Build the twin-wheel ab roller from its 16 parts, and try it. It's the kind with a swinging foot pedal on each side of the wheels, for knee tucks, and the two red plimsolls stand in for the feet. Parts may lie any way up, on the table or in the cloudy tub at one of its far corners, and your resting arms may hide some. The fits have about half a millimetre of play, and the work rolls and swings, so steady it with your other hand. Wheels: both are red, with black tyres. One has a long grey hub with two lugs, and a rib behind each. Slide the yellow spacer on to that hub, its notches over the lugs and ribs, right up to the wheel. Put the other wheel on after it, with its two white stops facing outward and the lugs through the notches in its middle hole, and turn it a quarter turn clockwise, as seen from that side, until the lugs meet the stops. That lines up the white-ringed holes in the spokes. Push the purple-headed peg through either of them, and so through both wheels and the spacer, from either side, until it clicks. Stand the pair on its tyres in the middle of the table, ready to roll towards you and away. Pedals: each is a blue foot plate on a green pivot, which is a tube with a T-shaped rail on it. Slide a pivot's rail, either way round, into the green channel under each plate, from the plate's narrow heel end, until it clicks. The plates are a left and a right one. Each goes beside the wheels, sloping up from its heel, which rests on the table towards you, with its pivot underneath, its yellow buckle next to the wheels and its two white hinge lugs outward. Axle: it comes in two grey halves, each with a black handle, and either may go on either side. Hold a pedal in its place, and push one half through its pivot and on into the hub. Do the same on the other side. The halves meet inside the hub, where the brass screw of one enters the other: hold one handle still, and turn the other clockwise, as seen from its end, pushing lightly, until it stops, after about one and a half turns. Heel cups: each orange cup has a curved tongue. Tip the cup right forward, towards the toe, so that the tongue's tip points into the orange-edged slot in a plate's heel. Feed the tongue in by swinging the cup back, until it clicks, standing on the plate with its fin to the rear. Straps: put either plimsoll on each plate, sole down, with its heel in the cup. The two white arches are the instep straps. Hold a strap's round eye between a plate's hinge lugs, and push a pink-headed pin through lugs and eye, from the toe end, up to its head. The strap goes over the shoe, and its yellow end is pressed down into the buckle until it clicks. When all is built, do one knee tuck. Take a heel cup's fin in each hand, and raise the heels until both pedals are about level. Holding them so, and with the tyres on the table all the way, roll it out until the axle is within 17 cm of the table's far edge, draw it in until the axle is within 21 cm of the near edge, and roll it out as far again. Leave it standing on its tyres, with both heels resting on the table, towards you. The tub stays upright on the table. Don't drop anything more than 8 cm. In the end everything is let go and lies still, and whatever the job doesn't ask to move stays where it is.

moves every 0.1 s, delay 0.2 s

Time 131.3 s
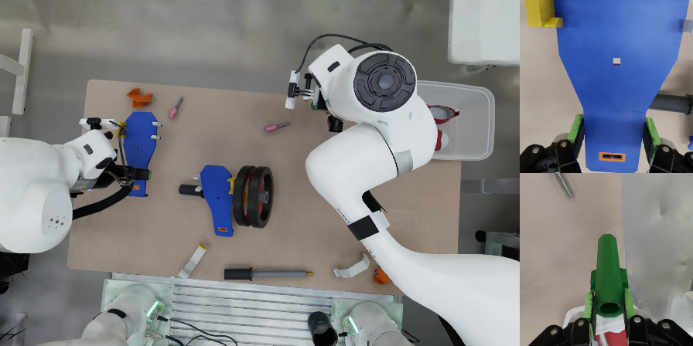C587 R540659299510597524525474593029e582584174 L418671254525597502597475495059e396571138

R501501501505546512490 L524489503504500491490
R499501500505546512490 L523490503504499491490
R499500500505546511490 L523490504505499491490
R499500500505547511490 L523489504505500491490
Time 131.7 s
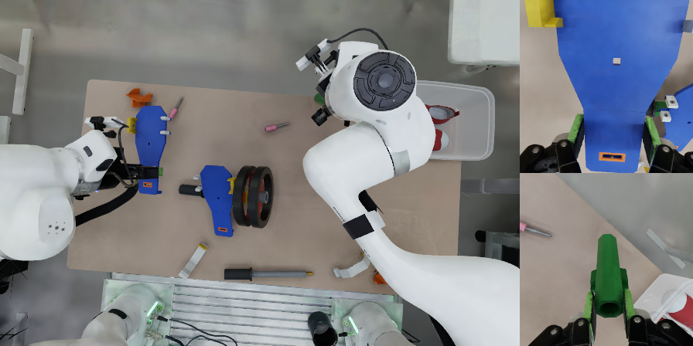C587 R540659299509597524584480550029e580584173 L429667256537592509593463494059e395571135

R499500500505547511490 L524489503504500491490
R500500500505546511490 L524489504504499491490
R489494494500530512490 L524489504505499491490
R480488487496515513490 L523490504505500491490
